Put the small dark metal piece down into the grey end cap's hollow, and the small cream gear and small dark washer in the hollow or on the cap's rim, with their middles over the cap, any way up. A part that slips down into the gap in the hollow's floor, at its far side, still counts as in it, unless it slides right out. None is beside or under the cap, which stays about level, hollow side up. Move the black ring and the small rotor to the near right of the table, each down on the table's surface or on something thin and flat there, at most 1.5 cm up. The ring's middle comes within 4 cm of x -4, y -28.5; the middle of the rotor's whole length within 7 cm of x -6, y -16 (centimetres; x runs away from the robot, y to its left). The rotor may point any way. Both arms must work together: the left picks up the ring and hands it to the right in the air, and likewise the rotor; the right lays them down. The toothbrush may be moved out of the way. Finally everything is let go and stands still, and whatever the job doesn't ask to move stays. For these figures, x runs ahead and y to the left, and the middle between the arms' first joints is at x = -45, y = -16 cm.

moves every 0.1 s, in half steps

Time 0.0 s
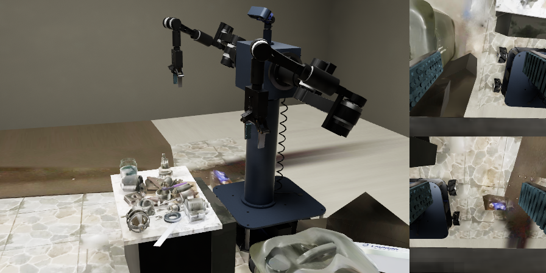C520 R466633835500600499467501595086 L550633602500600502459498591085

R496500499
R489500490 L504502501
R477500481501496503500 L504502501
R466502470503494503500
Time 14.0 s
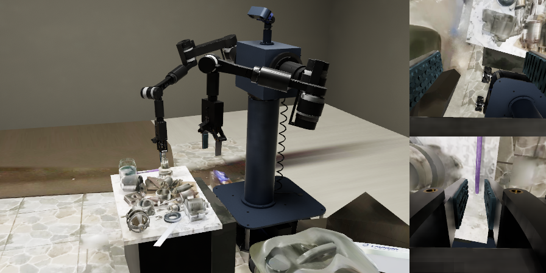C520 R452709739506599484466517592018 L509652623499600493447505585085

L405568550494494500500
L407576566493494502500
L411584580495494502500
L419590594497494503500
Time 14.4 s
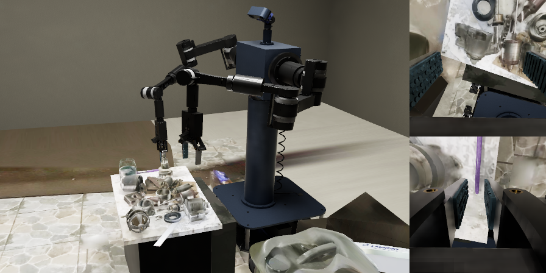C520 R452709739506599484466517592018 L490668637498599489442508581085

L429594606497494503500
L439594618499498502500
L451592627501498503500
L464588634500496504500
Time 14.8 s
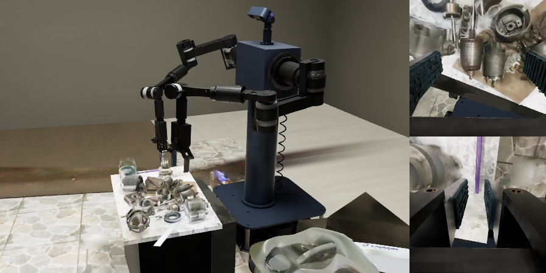C520 R452709739506599484466517592018 L477687661496599488438506578085

L477580637500498504500
L488572636503500503500
L497564631503498503500
L505556621503498503500
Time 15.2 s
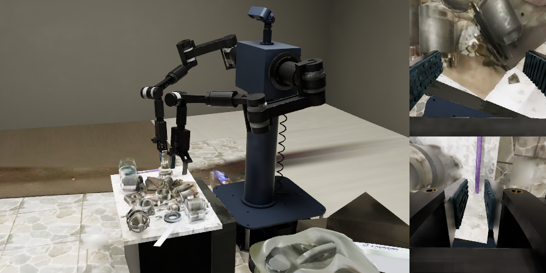C520 R452709739506599484466517592018 L475702688493599490436503577085

L511546610505500504500
L512536596
L513526575504500501500
L511518557
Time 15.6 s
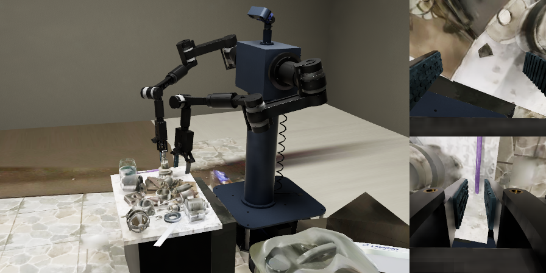C520 R452709739506599484466517592018 L477709706491599493436500577085

L507510532
L501504513
hold
hold
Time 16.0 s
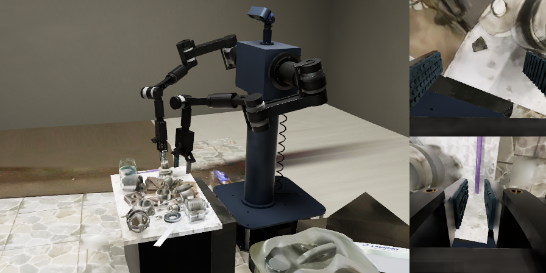C520 R452709739506599484466517592018 L478710709491599493436500576085

hold
hold
R509494505496492505500 L499500504499516502460
R519490511495482509500 L496500505499532502460
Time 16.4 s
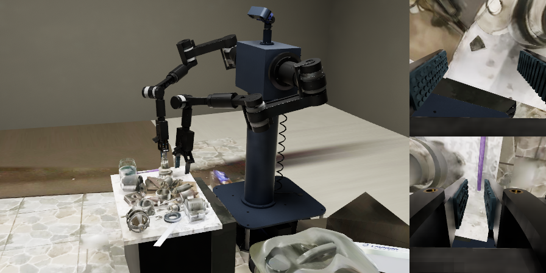C520 R454708739504598483462518591018 L477710710490599493443500582066

R520488516496480511500 L495502507500538500460
R518488515496482511500 L493502506500538500476
R518488515496480511500 L495502507500536500500
R520490514496480511500 L495502507500536500500
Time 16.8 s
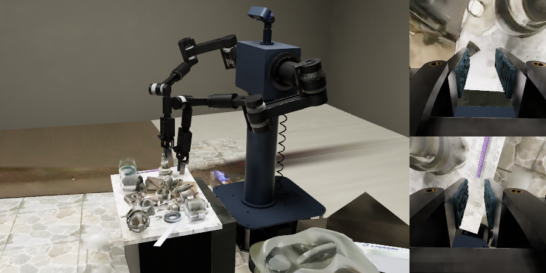C520 R458706742499598480447517583018 L476710710488599496469500595030

R520488514494482511500 L493502506502536501500
R519488513494482511500 L495502507502534501500
R509494510497490508500 L497500503500520500500
R510494508498490506500 L497500503500518500500
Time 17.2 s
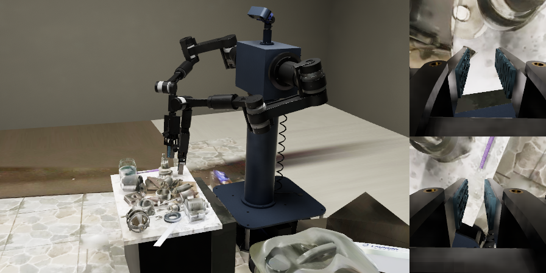C520 R462704744495597476437515576018 L475710711487599499490500600030

R512492509497486508500 L496500505500526500500
R512494509497488508500 L498502506500524500500
R512494509497490508500 L498502506500520500500
R512494509497490508500 L497500503500520500500
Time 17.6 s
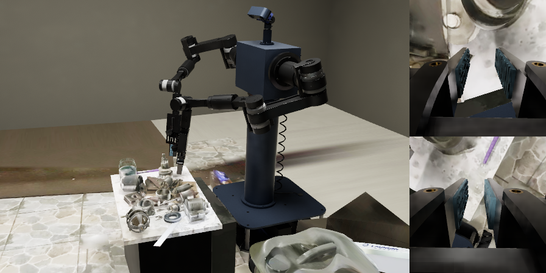C520 R464703745492596474431514571018 L475710712487599500506500600030

R510494508498490506500 L497500503500520500500
R509494505499492504500 L497500503500516500500
R509496505497492503500 L499504502500508500500
R507496505496492505500 L499508502
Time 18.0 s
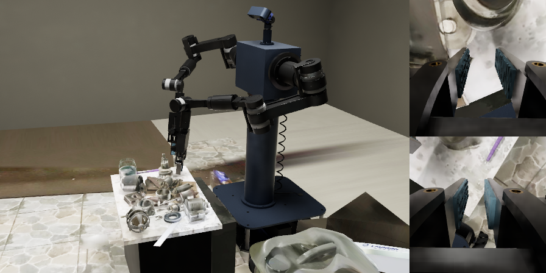C520 R466701747491595471425512565018 L474711713487599502517500598030

R506496507499494504500 L499508502
R507496505499494504500 L500506500
R505496504499494504500 L500506500
R505498504499494504500 L498506499
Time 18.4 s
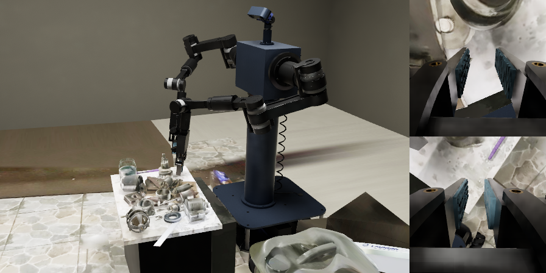C520 R468700747489595470422511562018 L474712713488599502517500599030

R504498501 L500504500
R504498501499498502500 L500504500
R503498503499496502500 L498504499
R503498503 L499504502
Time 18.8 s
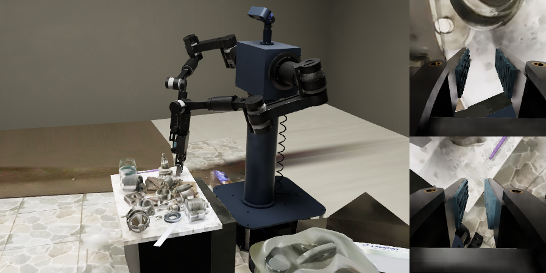C520 R468700748489594469420510560018 L474713713488599502517500599030

R504498501499496502500
R504498501 L500504500
R503498503499498502500 L498504499
R504498501499496502500 L500504500
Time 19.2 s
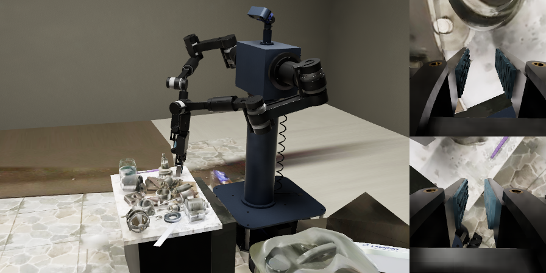C520 R469700748488594468419509558018 L474714713488599502517500599030

R504498501 L500504500
R504498501499496502500
R504498501 L500504500
R503498503499498504500 L499504502
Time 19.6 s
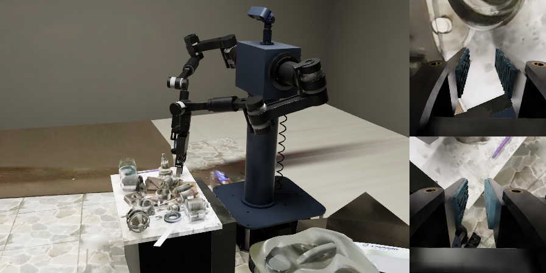C520 R470699749488594468417508555018 L474715713488599502517500599030

R503498503
hold
hold
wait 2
L504506495
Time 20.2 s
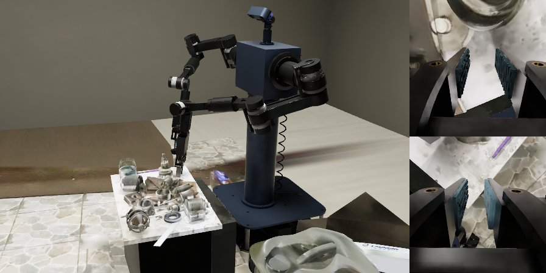C520 R470699749487594467417508555018 L474715714488599502518500598030

L508512490
L506510496
L502508501
L501506503
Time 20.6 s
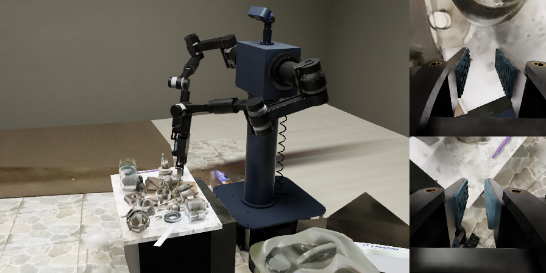C520 R470699749487594467417508555018 L475717713488599502517500598030

L501504503
L504502506
L509500512
L510500512
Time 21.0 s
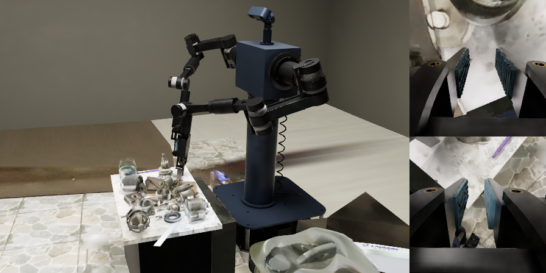C520 R470699749487594467417508555018 L475717713487599502518501598031

L510500514
L510502514
L510502514
L505490508
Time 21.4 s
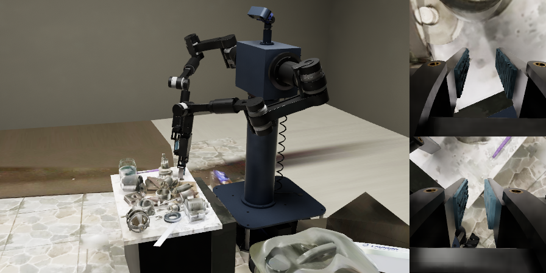C520 R470699749487594467417508555018 L477717716487599502518501598031

L503480503
L500486496
L498494489
L498498489
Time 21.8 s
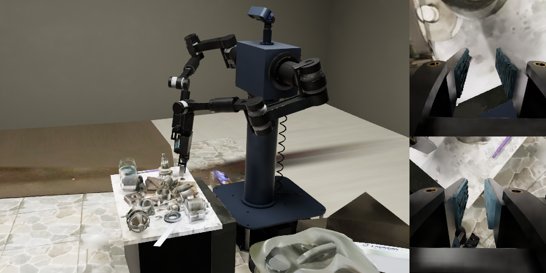C520 R470699749487594467417508555018 L477715716487599502518500598031

L498498493
L498498493
L498498493
L498498493
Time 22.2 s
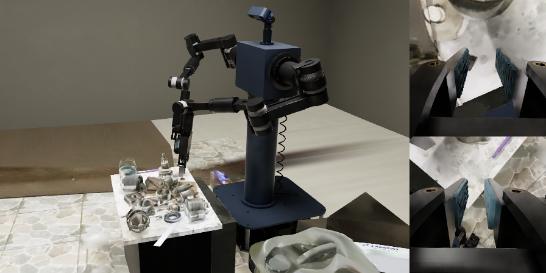C520 R470699749487594467417508555018 L477715714487599502518500598031

L498498493
L498498493
L500500496
L499502497
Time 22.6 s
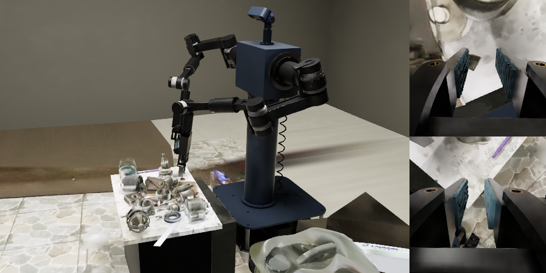C520 R470699749487594467417508555018 L477714713487599502518500598031

L499502497
L500502496
L500504496
L500504496
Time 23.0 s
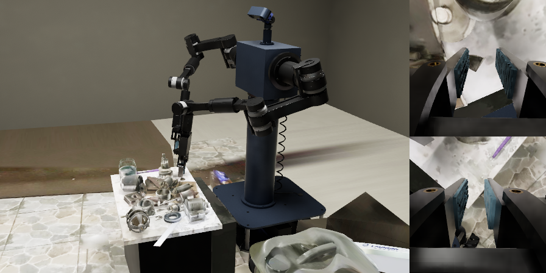C520 R470699749487594467417508555018 L477715712487599502518500598031

L499504497
L499504497
L500502496
L500502496
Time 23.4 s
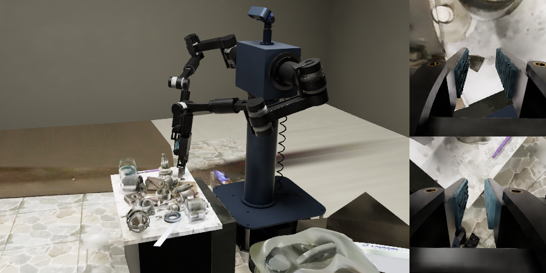C520 R470699749487594467417508555018 L476715712487599502518500598031

L500504496
hold
hold
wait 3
L504502500
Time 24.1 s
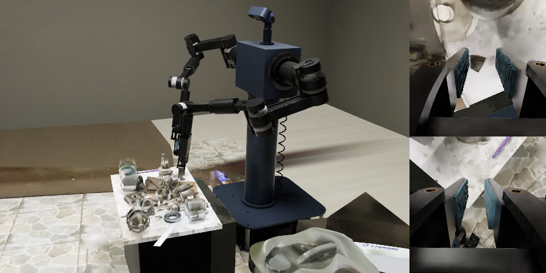C520 R470699749487594467417508555018 L477716712488599502518500598031

L509504499
L506508502
L499512502
L499510502
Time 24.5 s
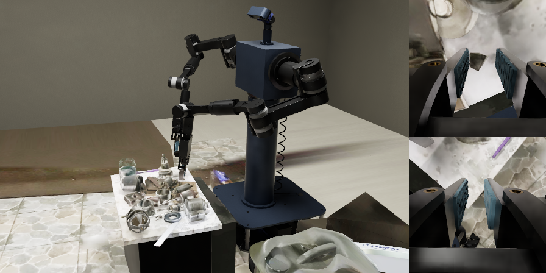C520 R470699749487594467417508555018 L477718711488599502517500599031

L501508503
L500506500500500500481
L500502500500500500481
L500500500500500500487
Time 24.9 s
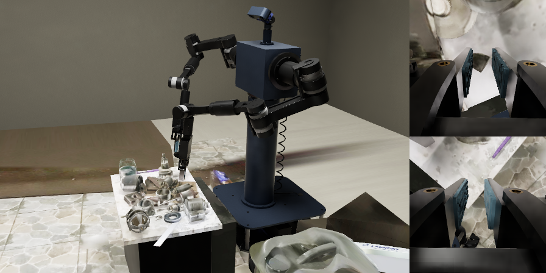C520 R470699749487594467417508555018 L478719712488599502517500599022

L500500500500500500491
L500500500500500500491
L500500500500500500491
L500488500
L502476501
L503472499
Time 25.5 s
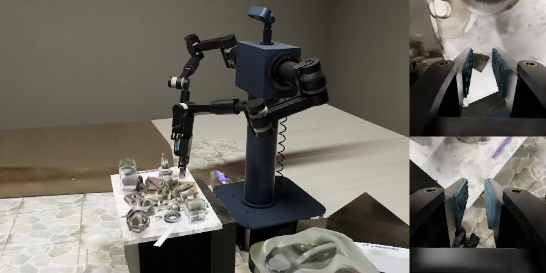C520 R470699749487594467417508555018 L478716712487599502518500598022

L503472497
L503472499
L503472499
L503472499
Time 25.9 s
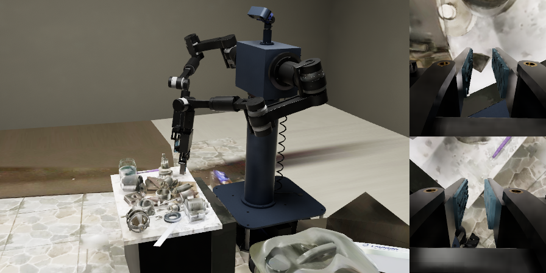C520 R470699749487594467417508555018 L478710712487599502518500598022

L503474499
L503474499
L504472500
L503472499
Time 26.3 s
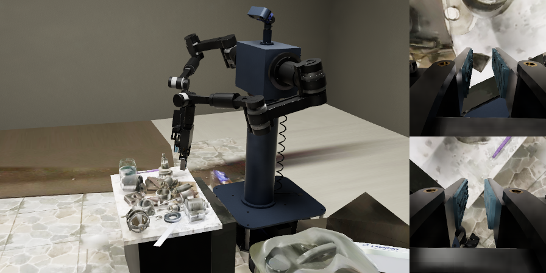C520 R470699749487594467417508555018 L479704712487599502518500598022

L503472499
L501484498
L501496498
hold
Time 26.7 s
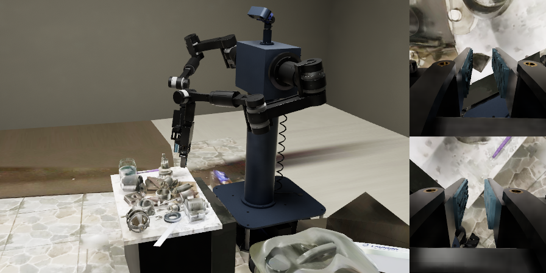C520 R470699749487594467417508555018 L479701711487599502518500598022

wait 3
L484502473501486498490
L447510402503454497490
L414514323506420496490
L407508278507402494490
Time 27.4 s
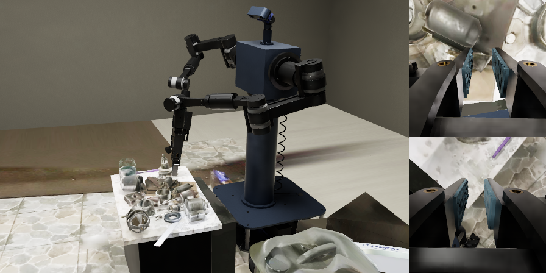C520 R470699749487594467417508555018 L470703692489599501485498599022

L424500289508408496490
L453496355506440500490
L483498441502478501490
L497500490
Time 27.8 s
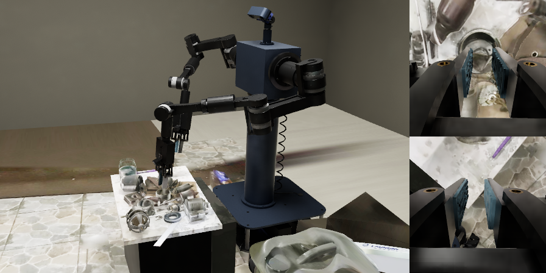C520 R470699749487594467417508555018 L459703661491600500443495582022

hold
hold
hold
hold
R508498490495490502540 L500512500
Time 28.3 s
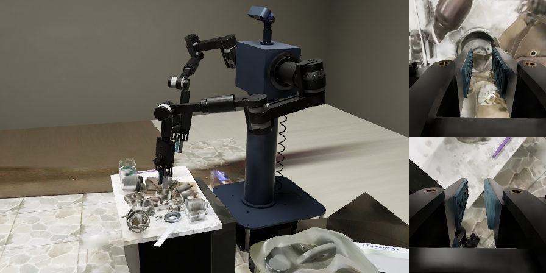C520 R470699749487593466416508554023 L459703661490600500443494582022

R513494481490482505540 L500524500
R516494480488482504540 L500528500
R516494480488482504537 L499526502
R518494481488482504525 L499526502
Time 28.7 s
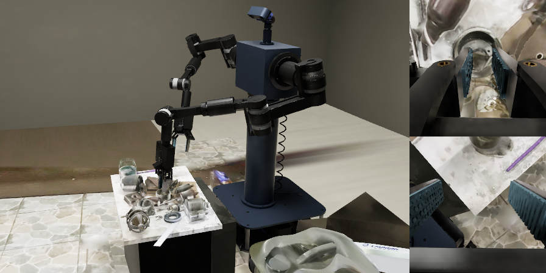C520 R474697744489590457409509540075 L459709661490600500443494582022

R517494483488484504515 L499526502
R510496491492490504500 L499518502
R508496490493492502500 L500516500
R512496485492488504500 L500518500
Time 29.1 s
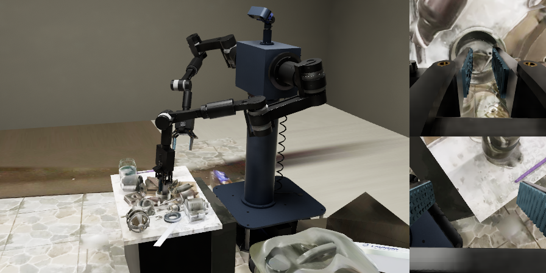C520 R476696741491586450405508531083 L459713662490600501443494582022

R510496489492488504500 L500516500
R506498496496494500500 L499508502500500500514
L500502500500500500506
hold
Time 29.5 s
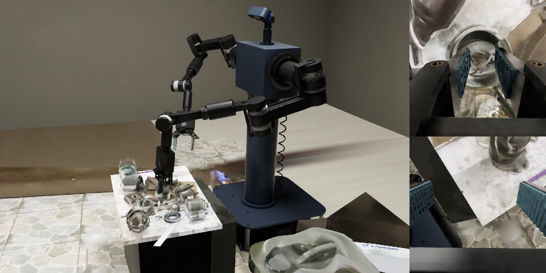C520 R477696740493585448404508527083 L459714662491600500443494582029

hold
hold
hold
R505498493497496501500 L500494500
R509496488495492502500 L500488500
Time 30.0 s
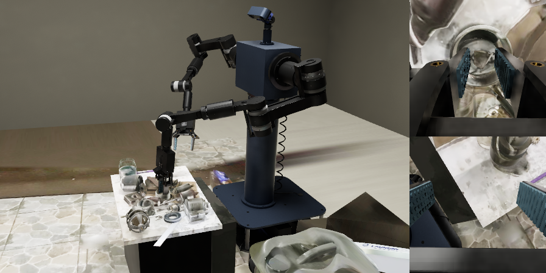C520 R478696739493584446403508525083 L459714662491600501443494582029

R509496488494490504500 L500486500
R507498492495492502500 L500486500
R505490498 L500482500
R500482500 L500476500
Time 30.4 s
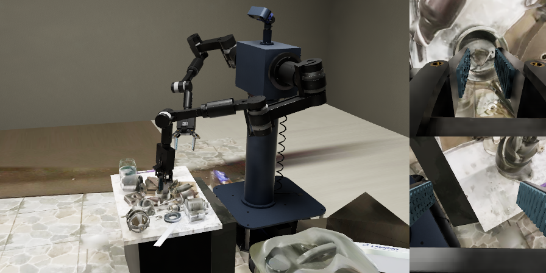C520 R479694738495582444402507520083 L459710662491600500443494582029

R498478499 L498472499
R500478500 L499472497
R500488500 L501484498
L501494498
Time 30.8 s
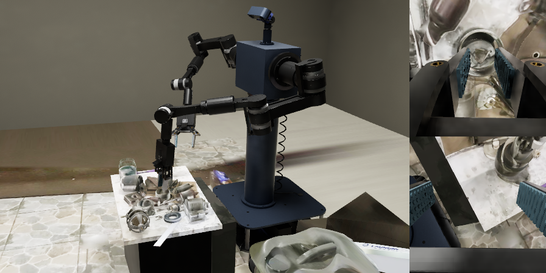C520 R479691738495582444402507520083 L459706662490600500443495582029

hold
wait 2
L504502478
L516508421500502496500
L537516354499506491500
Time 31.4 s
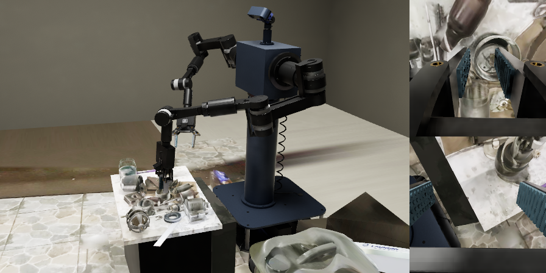C520 R479691738495582444402507520083 L461707651492600500445496584029

L558516314497508490500
L572512311499506491500
L571508343501504492500
L550506399500502494500
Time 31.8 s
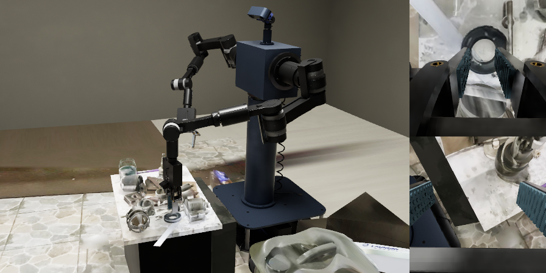C520 R479691738495582444402507520083 L473709618498600499449500586029

L521502461
L505500493
hold
hold
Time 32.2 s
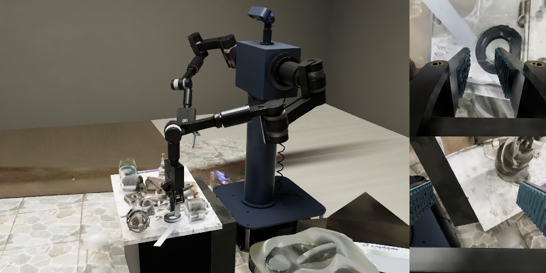C520 R479691738495582444402507520083 L476709613499600499450500586028

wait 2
R508500490495492502500 L500512500500500500505
R515502482490484505500 L499522502500500500505
R518504481488482504500 L499526502500500500505
R518506481488482504500 L499526502
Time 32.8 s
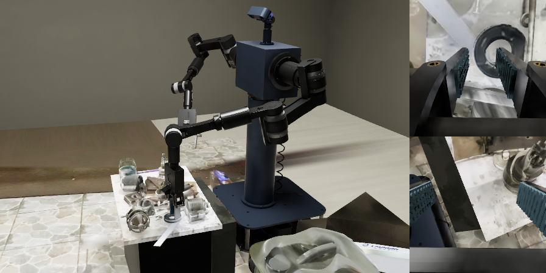C520 R482691734499578437400504507083 L476713614500600500449500586032

R518506481488482504500 L500522500
R518504481488482504500 L500516500
R518504481488484504500 L500514500
R518506481488484504500 L499514502
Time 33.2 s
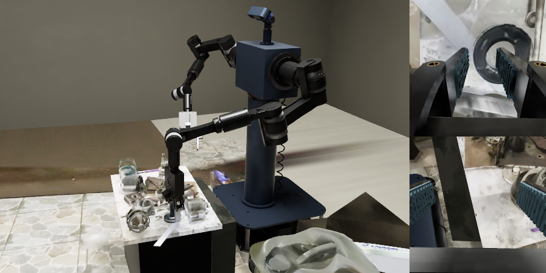C520 R485692730505572431400500493083 L476717614500600500449500586032

R510504489493492502500 L499508502500500500478
R503502497 L500502500500500500478
L500500500500500500484
L500502500500500500490
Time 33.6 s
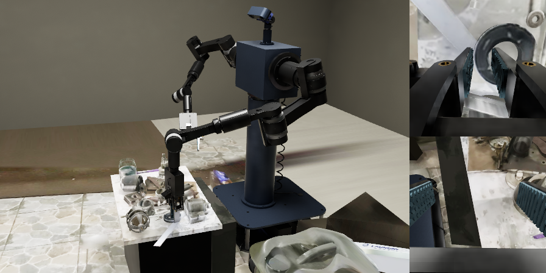C520 R486692730506571430400499491083 L476718614500600500449500586021

L500502500500500500490
L500500500500500500490
L505494493
L510488484
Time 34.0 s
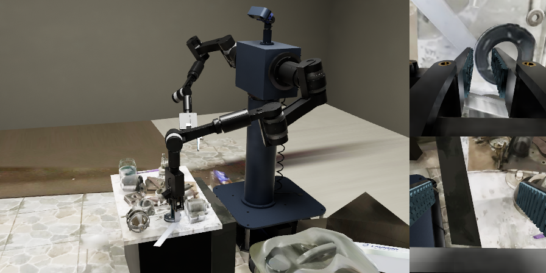C520 R486692730506571430400499491083 L476717613500600500450500587021

L507480488
L502474494
L500472500
L500474500
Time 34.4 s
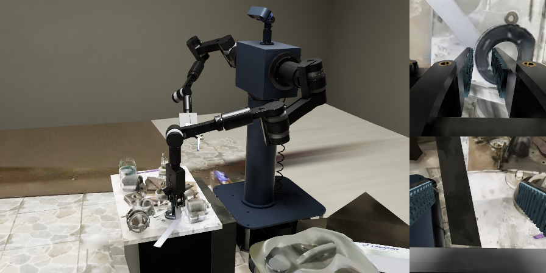C520 R486692730506571430400499491083 L477712612500600499450500586021

L501484498
L501484498
L500482500
L498482499
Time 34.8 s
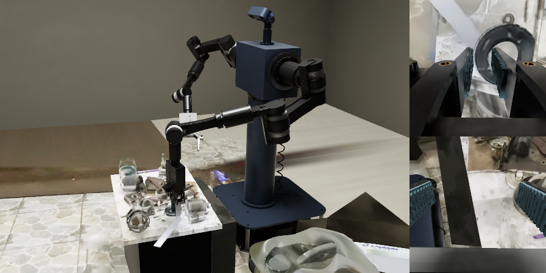C520 R486692730506571430400499491083 L477709612500600499450500586021

L500484500
L500484500
L500484500
L500486500
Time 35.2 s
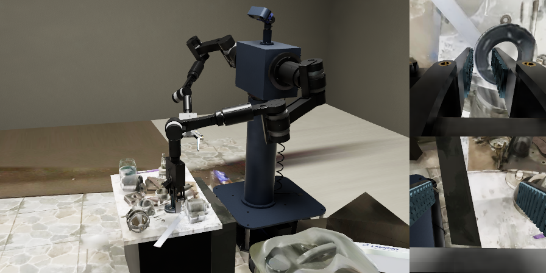C520 R486692730506571430400499491083 L477706612500600499450500586021

R500490500 L500482500
R500482500 L500476500
R501478498 L500472500
R500478500 L501472498
